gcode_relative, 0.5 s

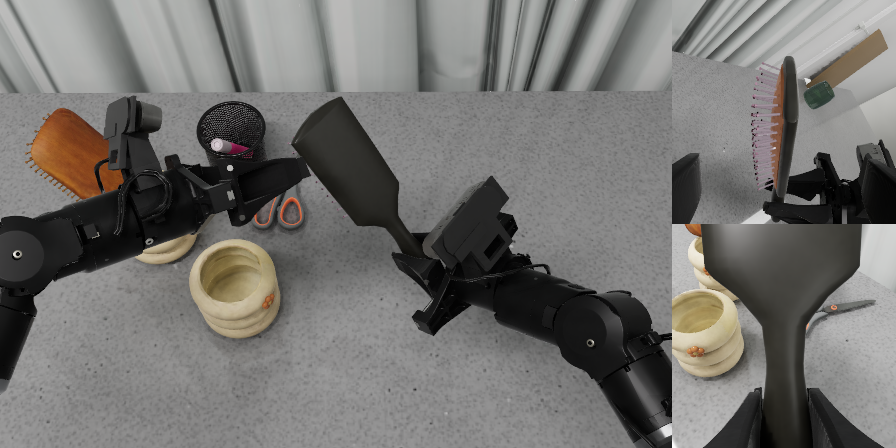R 319 -80 212, 53 65 -54, 77 -63 0, 23. L 342 66 328, 51 -82 -27, -44 -52 74, 81. Camera -1 -4 861, 48 1 -88, 0 -100 -1

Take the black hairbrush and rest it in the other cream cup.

T1 G91 G1 X0.6 Y-0.1 Z0.0 A0.0 B0.0 C0.0 S0.0
T2 G91 G1 X15.5 Y-27.5 Z-8.2 A0.0 B-0.2 C0.2 S66.7
